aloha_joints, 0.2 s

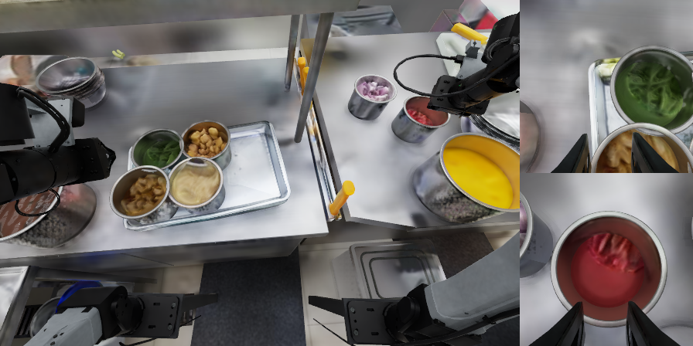R joints -18 112 93 -39 2 1, 473 -437 144, 51 -20 -84, -33 -94 2, 32. L joints 4 55 54 -48 -4 -5, 271 314 204, 64 12 -76, 19 -98 0, 32. Camera 56 0 551, 47 2 -88, 2 -100 -1
[0.078, 0.966, 0.935, -0.839, -0.073, -0.090, 0.32, -0.313, 1.947, 1.630, -0.684, 0.030, 0.014, 0.33]

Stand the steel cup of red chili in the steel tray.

[0.075, 0.950, 0.939, -0.852, -0.085, -0.096, 0.33, -0.402, 2.065, 1.815, -0.802, -0.040, -0.069, 0.32]
